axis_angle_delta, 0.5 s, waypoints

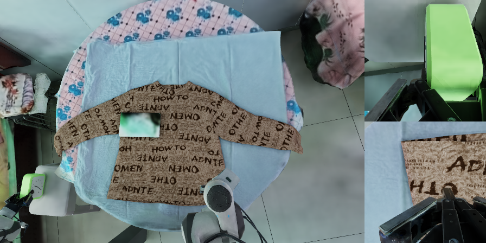R 369 -225 80, 0 0 -100, -6 100 0, 0. L 284 864 -218, 66 -3 -76, 3 100 -1, 55. Camera 454 -192 1087, 19 11 -98, 2 -99 -11

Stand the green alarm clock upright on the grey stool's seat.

right position: 0.0 0.0 0.0; gripper: 0.0
left position: -0.8 -0.3 -0.2; rotation: 0.37 0.92 0.07 1.0; gripper: 1.5
